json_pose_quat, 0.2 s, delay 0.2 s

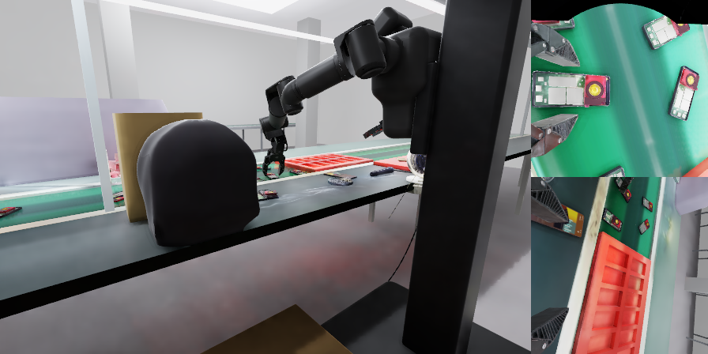R 374 -327 201, 79 21 -57, 26 -96 2, 108. L 634 110 7, 45 -15 -88, -34 -94 -1, 71. Camera -543 947 341, 81 -54 -23, -56 -83 -1
{"right": {"position": [0.374, -0.327, 0.201], "rotation": [0.055, -0.878, -0.122, -0.460], "gripper": 0.108}, "left": {"position": [0.634, 0.110, 0.007], "rotation": [0.039, 0.955, -0.169, 0.240], "gripper": 0.071}}

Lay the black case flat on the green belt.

{"left": {"position": [0.606, 0.121, 0.076], "gripper": 0.072}}
